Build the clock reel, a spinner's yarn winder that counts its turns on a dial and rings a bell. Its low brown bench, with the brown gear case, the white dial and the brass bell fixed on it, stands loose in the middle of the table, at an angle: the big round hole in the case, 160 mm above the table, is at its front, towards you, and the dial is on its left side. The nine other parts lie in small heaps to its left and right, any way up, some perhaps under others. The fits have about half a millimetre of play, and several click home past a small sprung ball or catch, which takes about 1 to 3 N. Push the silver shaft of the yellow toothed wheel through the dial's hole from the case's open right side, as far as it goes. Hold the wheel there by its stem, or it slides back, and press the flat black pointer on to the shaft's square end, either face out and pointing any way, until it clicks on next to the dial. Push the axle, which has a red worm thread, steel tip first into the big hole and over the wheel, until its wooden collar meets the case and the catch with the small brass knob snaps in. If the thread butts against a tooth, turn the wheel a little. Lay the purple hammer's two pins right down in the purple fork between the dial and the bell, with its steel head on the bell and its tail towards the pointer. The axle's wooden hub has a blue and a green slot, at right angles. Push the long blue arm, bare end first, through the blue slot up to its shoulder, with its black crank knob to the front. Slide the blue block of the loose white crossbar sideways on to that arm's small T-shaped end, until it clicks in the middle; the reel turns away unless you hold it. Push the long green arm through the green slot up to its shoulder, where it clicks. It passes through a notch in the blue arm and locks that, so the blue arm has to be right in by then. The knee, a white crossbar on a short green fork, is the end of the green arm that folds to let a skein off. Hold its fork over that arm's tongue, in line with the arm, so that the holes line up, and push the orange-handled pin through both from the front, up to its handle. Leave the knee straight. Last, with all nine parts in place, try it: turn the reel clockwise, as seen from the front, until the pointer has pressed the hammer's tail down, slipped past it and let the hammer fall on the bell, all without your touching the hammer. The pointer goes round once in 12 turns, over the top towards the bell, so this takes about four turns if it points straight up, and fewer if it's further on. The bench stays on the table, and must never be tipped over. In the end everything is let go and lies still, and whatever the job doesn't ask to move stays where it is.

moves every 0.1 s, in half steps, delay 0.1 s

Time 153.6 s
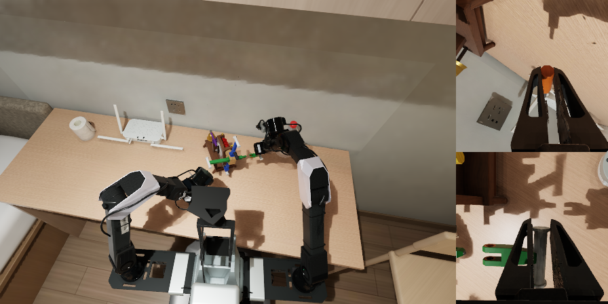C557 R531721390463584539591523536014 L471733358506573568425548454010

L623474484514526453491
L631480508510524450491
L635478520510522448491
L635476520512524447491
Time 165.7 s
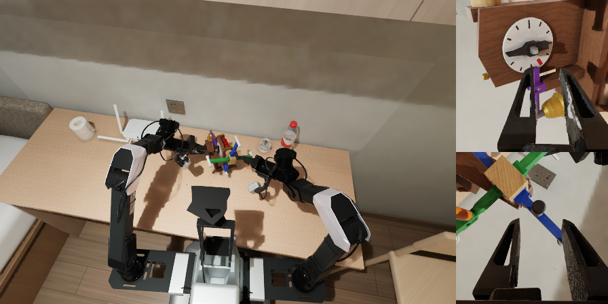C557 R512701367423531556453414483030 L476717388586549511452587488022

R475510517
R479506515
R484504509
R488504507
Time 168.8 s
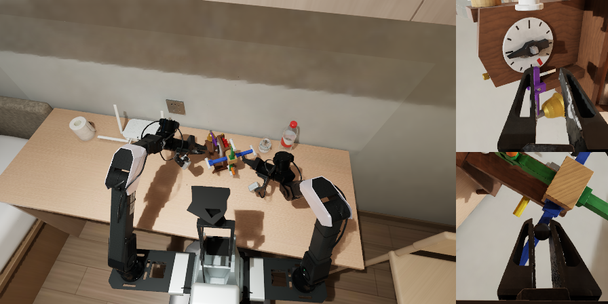C557 R515719373423530556454413482012 L476717388586549511452587488022

R437554475
R425534469
R421502470
R423478469
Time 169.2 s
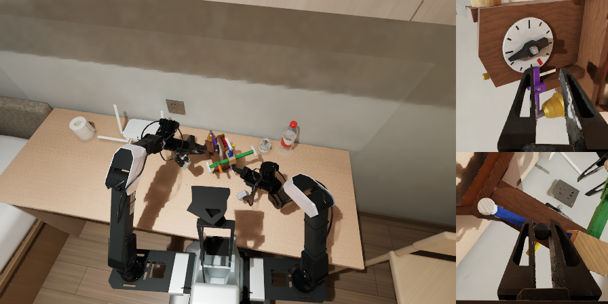C557 R502726369423530557453413483012 L476717388586549511452587488022

R437448475
R449428480
R476414491
R498404498
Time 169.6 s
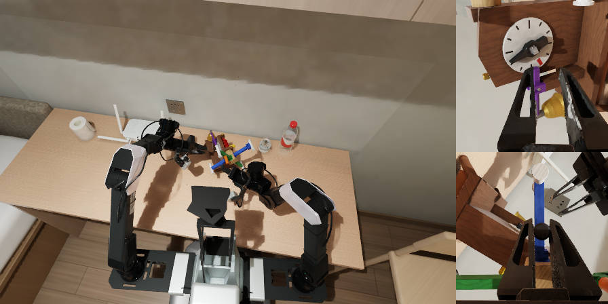C557 R493716366424533556452414484012 L476717388586549511452587488022

R531410511
R553418518
R573450525
R583474530
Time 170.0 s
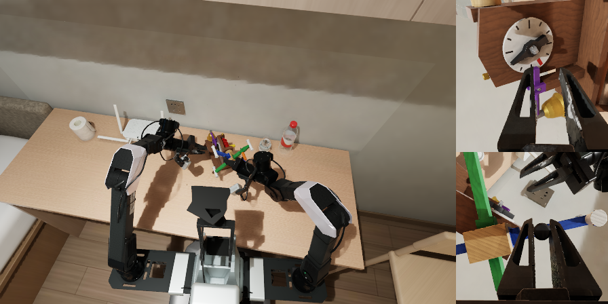C557 R500703368422530555454413483012 L476717388586549511452587488022

R581510528
R577534527
R557560519
R541578514
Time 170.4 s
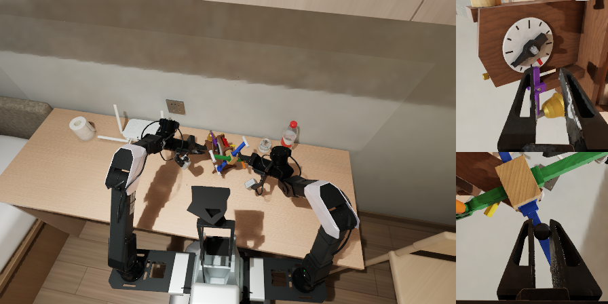C557 R513707373422529555455413481012 L476717388586549511452587488022

R510588502
R488598495496502496490
R459582484
R439562477
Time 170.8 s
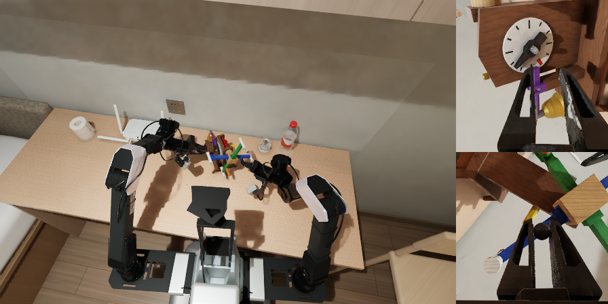C557 R513723372423530556453414482013 L476717388586549511452587488022

R425528471
R419508470
R427474471
R431452473
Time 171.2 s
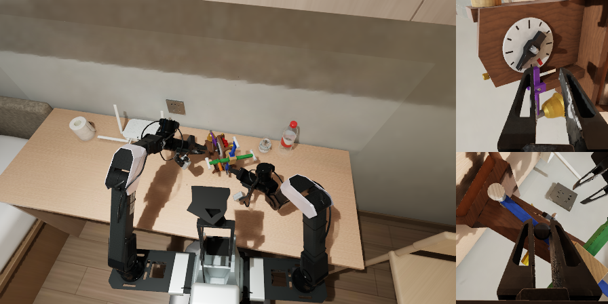C557 R499725368424530557453414483012 L476717388586549511452587488022

R453428482
R469412487
R502406500
R524404507
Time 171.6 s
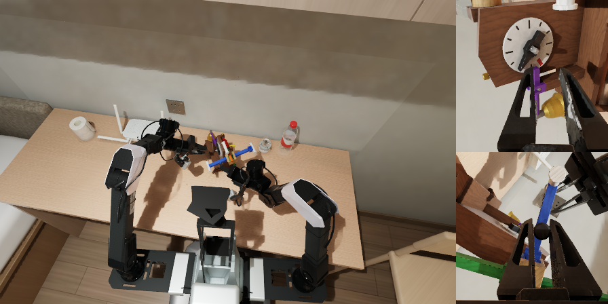C557 R493713365423533555452414484013 L476717388586549511452587488022

R553424518
R571444525
R581480530
R585504530
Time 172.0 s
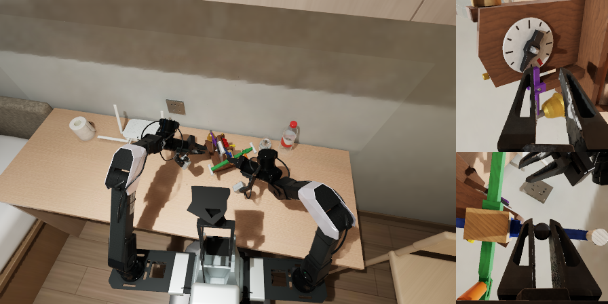C557 R502702368422531554454413482012 L476717388586549511452587488022

R575536527
R565558521
R537578512
R516592505
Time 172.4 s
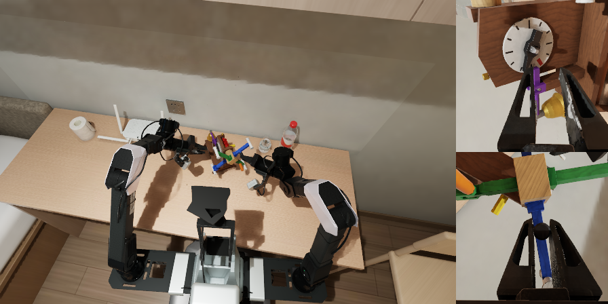C557 R515710373422529556454413480012 L476717388586549511452587488022

R484590493
R459584486
R453550480
R457526482
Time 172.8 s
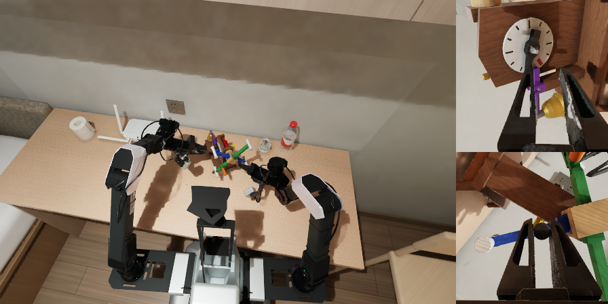C557 R510725371423530556453414482013 L476717388586549511452587488022

R478508491
R490502494
hold
hold
